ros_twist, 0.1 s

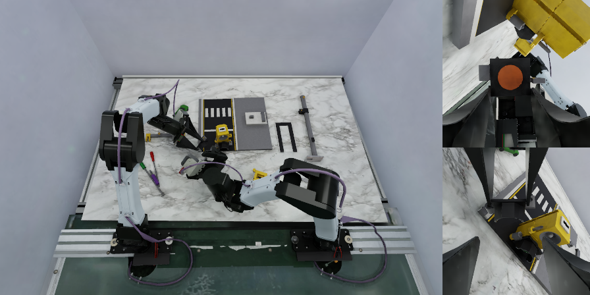R 288 84 88, 89 41 -19, 41 -57 71, 69. L 340 124 81, -14 -82 -55, 42 -56 72, 43. Camera -108 40 840, 49 -1 -87, -1 -100 0

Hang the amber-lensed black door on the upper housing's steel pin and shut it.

right_twist: {linear: {x: -0.001, y: -0.002, z: -0.004}, angular: {x: -0.04, y: 0.02, z: 0.01}}
right_gripper: {position: 0.069}
left_twist: {linear: {x: 0.000, y: 0.000, z: 0.000}, angular: {x: 0.00, y: 0.00, z: 0.00}}
left_gripper: {position: 0.000}
